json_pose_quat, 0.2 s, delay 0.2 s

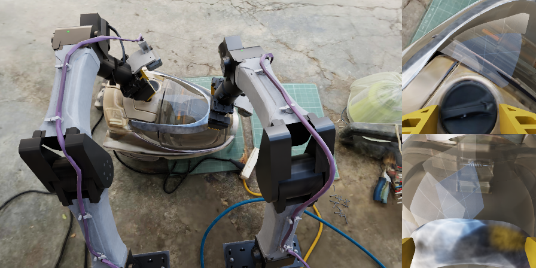R 420 -97 211, 6 29 -96, -98 19 -1, 92. L 487 90 270, 13 -53 -84, -92 -37 9, 46. Camera 104 -21 823, 36 -4 -93, -11 -99 0
{"right": {"position": [0.420, -0.097, 0.211], "rotation": [0.118, -0.629, 0.763, 0.092], "gripper": 0.092}, "left": {"position": [0.487, 0.090, 0.270], "rotation": [0.193, 0.803, -0.525, 0.207], "gripper": 0.046}}

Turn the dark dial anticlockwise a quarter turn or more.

{"right": {"position": [0.417, -0.099, 0.206], "rotation": [0.116, -0.629, 0.763, 0.096], "gripper": 0.093}, "left": {"position": [0.488, 0.089, 0.271], "rotation": [0.173, 0.826, -0.494, 0.212], "gripper": 0.038}}
